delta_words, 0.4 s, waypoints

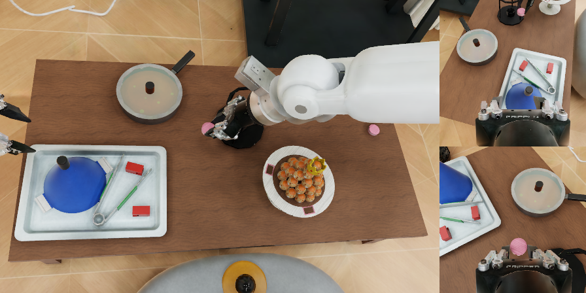R 106 719 374, -40 90 18, 42 0 91, 32. L -231 629 284, 47 87 16, 32 0 -95, 60. Camera 1068, 16 90 41, 98 -18 0

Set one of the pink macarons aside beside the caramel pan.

R right 1 down 60 tipaway 0 close 1 L right 0 tipaway 0
